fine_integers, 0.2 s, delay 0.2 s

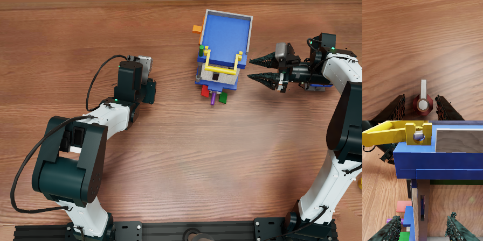R 422 -167 146, 21 96 -19, 98 -21 2, 37. L 442 147 49, 69 -15 -71, -22 -98 0, 24. Camera 18 46 899, 33 -1 -95, -3 -100 0
42221,-16680,14573,-15084,-12413,-12668,3678,44191,14677,4882,28124,-3054,11567,2430

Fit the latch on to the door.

42123,-16596,14775,-14993,-12252,-12684,3726,44220,14690,4909,28126,-3021,11582,1954
